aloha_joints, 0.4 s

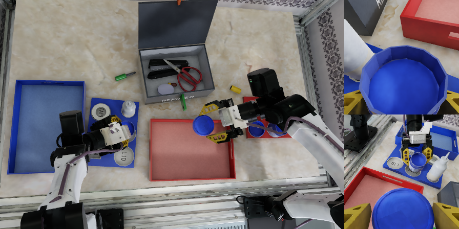R joints 24 96 73 -46 -62 -73, 263 -26 202, -19 87 -45, 95 27 12, 59. L joints 9 87 30 -9 49 68, 276 208 40, 34 -72 -61, -93 -34 -12, 56. Camera 153 202 860, 20 -19 -96, -5 -98 19
[0.152, 1.518, 0.520, -0.151, 0.860, 1.194, 0.61, 0.413, 1.667, 1.280, -0.797, -1.083, -1.276, 0.64]

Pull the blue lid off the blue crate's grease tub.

[0.153, 1.532, 0.501, -0.123, 0.970, 1.199, 0.16, 0.413, 1.667, 1.280, -0.797, -1.083, -1.276, 0.20]
